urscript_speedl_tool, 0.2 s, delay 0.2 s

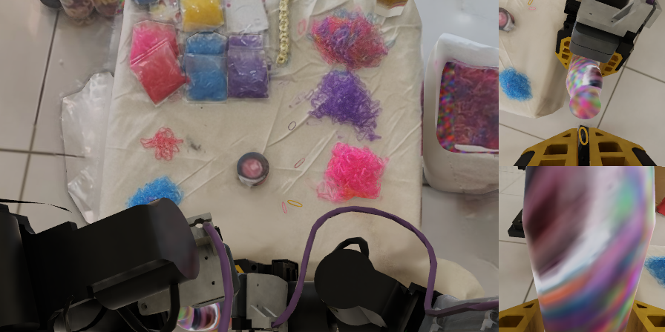R -49 793 92, -95 32 3, 1 -7 100, 47. L -93 641 83, 29 95 9, 29 -1 -96, 3. Camera 1080, -1 95 31, 100 1 0

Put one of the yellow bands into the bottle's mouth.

speedl(in_tool([0.000, 0.000, 0.000, 0.00, 0.00, 0.00]), a=5) # right
rq_move(245) # right
speedl(in_tool([-0.002, -0.002, -0.001, 0.00, 0.00, 0.00]), a=5) # left
rq_move(255) # left
